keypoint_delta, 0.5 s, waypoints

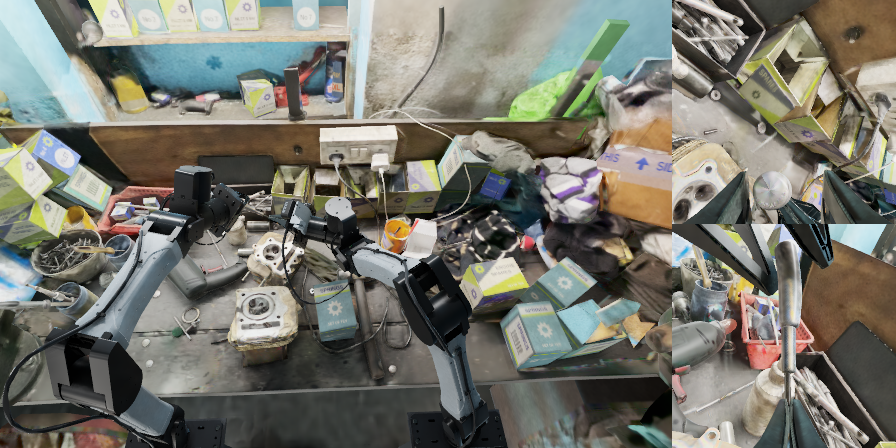R -139 770 543, -95 8 31, 27 -35 90, 3. L -212 714 544, 31 64 70, 56 -72 41, 36. Camera 965, 1 82 57, 100 -1 0

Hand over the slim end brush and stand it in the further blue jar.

R500502501502500503499503495 L503510503493514492505497499
